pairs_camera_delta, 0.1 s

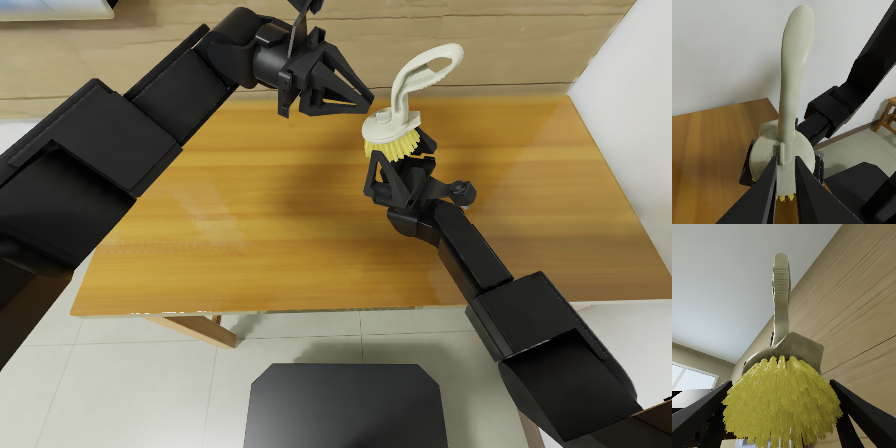R 76 -116 407, -36 -58 -73, 52 -78 36, 73. L 33 -153 372, 91 42 0, -38 81 -45, 13. Base. Camera 578, 0 -49 -87

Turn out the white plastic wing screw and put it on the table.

R: position x=+0 y=+0 z=+0 rotation rx=+0.0 ry=-0.1 rz=+0.1 grip=-41 | L: position x=+6 y=+2 z=+0 rotation rx=+0.5 ry=+0.1 rz=+0.5 grip=+1 | base forward=+0 left=+0 turn_left=+0.0
